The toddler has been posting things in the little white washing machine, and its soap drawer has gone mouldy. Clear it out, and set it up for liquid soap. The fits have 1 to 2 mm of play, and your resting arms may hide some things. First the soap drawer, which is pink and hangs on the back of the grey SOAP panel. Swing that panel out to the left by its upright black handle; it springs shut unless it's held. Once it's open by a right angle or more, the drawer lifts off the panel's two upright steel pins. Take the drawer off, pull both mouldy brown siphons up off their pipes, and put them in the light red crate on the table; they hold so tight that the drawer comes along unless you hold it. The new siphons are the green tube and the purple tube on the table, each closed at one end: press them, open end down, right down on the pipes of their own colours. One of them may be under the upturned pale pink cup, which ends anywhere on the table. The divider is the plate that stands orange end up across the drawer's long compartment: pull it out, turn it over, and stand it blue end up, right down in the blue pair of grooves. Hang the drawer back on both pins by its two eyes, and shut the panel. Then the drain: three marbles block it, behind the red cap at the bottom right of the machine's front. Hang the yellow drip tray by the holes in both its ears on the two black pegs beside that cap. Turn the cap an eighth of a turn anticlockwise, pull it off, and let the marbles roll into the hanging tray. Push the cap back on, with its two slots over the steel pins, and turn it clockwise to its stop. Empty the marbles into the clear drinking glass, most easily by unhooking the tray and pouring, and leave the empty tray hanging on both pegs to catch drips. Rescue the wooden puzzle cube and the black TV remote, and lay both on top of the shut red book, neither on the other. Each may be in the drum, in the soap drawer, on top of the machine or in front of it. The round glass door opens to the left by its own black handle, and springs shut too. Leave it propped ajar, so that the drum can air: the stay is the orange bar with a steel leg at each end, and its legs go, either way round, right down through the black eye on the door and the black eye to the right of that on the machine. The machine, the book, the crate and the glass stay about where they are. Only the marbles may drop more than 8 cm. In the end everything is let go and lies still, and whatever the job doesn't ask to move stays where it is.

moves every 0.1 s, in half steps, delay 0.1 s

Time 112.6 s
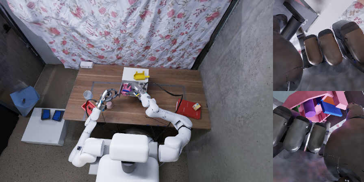C559 R493767414447585509481499402045e599757335 L468778415596517523476500597013e408780283

R589426571503488485492
R593438574503488485493
R593444575503486485500
R598464575501486484500
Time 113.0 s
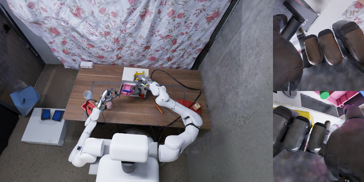C559 R510754426457590503494501400037e611739335 L468778415596517523476500597013e408780283

R599474577501486484500
R599488577500486482496
R602492578500484482500
R562494549500492491500
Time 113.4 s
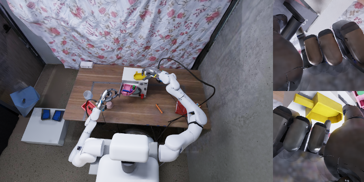C559 R529751440468595498507500400033e614730336 L468778415596517523476500597013e408780283

R522492520
R497496499
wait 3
R510520520 L514500493500494500500
R523544540 L528500488500490500500
